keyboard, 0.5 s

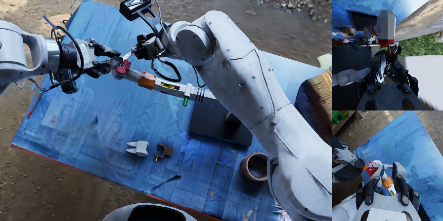R -76 618 374, -64 69 34, 66 27 70, 22. L -124 589 326, 76 59 27, -25 -12 96, 10. Camera 857, 0 95 31, 100 0 0

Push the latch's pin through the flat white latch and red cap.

R> x22 L> a4 f9 w1 x10
